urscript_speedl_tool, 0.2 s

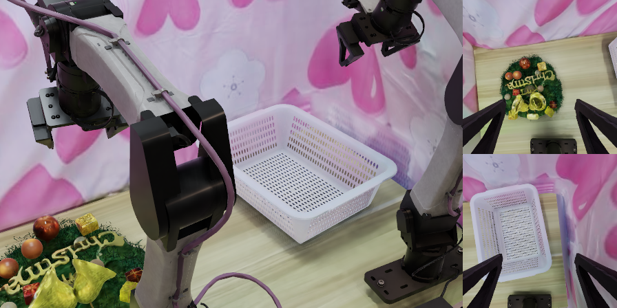R 248 440 988, -20 88 44, 90 -1 43, 90. L -232 467 747, -22 89 39, 91 4 40, 84. Camera 752, 0 56 83, 100 0 0

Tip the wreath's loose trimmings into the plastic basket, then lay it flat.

speedl(in_tool([-0.026, -0.022, -0.050, 0.00, 0.22, 0.00]), a=5) # right
rq_move(0) # right
speedl(in_tool([-0.092, 0.095, 0.087, 0.68, 0.09, 0.27]), a=5) # left
rq_move(75) # left
